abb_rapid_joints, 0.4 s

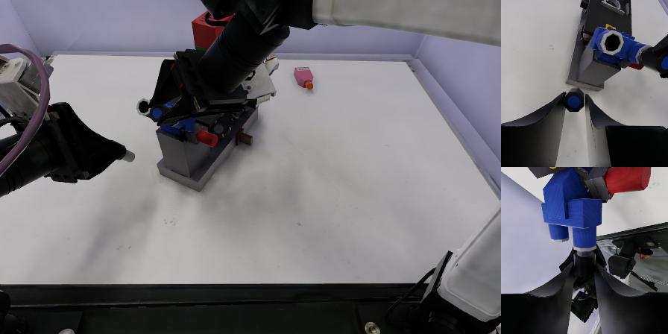R joints 48 98 89 -46 -15 109, 246 79 215, 18 58 -79, -79 -39 -47, 26. L joints -25 32 19 -4 2 -19, 238 178 151, 86 -42 -30, -33 -89 32, 25. Camera -85 -25 483, 64 -4 -76, -3 -100 3
T_ROB_R: MoveAbsJ [48.0,98.1,89.2,-46.0,-14.9,109.4], vmax, fine, tool0;
T_ROB_R: g_MoveTo 26.4;
T_ROB_L: MoveAbsJ [-24.6,31.5,18.5,-4.2,2.2,-19.4], vmax, fine, tool0;
T_ROB_L: g_MoveTo 24.9;

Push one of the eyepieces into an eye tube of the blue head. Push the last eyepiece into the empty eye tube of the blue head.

T_ROB_R: MoveAbsJ [47.3,98.6,88.8,-45.2,-15.4,109.5], vmax, fine, tool0;
T_ROB_R: g_MoveTo 0.0;
T_ROB_L: g_MoveTo 0.0;
